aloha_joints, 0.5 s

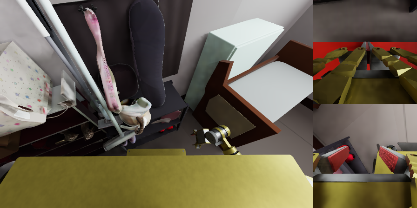R joints -111 93 -117 112 -6 -84 -65, 298 -298 -288, 13 16 -98, -99 3 -13, 70. L joints -50 -80 126 -51 -81 -36 35, -11 486 -531, 41 15 -90, 32 -95 -1, 0. Torso joints 10. Base. Camera 63 -2 596, 55 0 -83, -1 -100 0
[-0.869, -1.390, 2.193, -0.892, -1.419, -0.629, 0.608, 0.00, -1.934, 1.621, -2.048, 1.960, -0.111, -1.463, -1.137, 0.85, 0.010, 0.000, 0.000, 0.000]

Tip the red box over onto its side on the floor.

[-0.885, -1.399, 2.201, -0.857, -1.399, -0.633, 0.579, 0.00, -1.934, 1.621, -2.048, 1.960, -0.111, -1.463, -1.137, 0.86, 0.010, 0.000, 0.000, 0.000]
